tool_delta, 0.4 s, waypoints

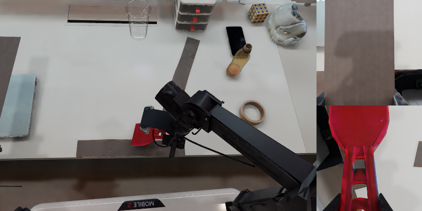R 90 724 240, -15 98 9, 22 -6 97, 36. L -415 685 182, -3 90 44, 100 2 4, 64. Camera 859, 7 91 41, 100 -7 0

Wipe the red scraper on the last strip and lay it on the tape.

R549478515511489475484 L500500500500500500485
